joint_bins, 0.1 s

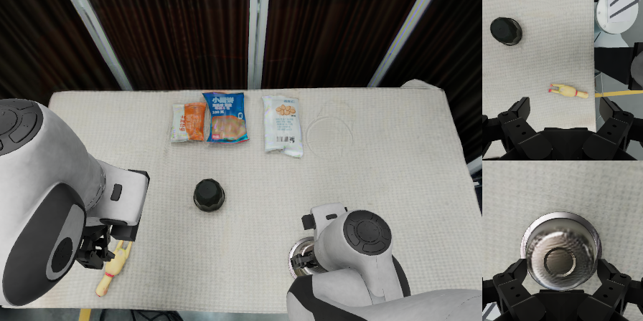R joints 23 3 -6 -163 0 167 -45, 347 -146 53, 1 -1 -100, 30 -95 1, 85. L joints 0 -39 0 -155 1 113 44, 322 253 297, -5 1 -100, -100 0 5, 85. Camera 216 33 883, 40 3 -92, 11 -99 1

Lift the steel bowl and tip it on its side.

128 128 128 128 128 128 128 255 128 128 128 128 128 128 128 255
